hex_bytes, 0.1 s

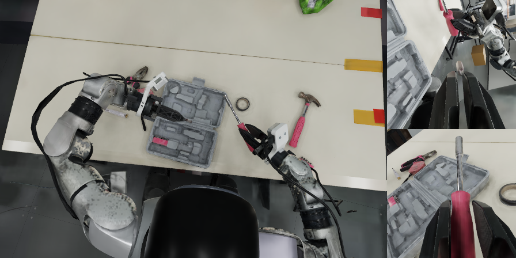R 144 660 140, -64 30 70, 76 35 55, 20. L -28 601 159, 90 35 -26, 24 -90 -37, 4. Camera 755, 1 98 21, 100 -1 0

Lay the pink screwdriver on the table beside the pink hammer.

7F87DA8008B8805760FFF800800800800800800FFF
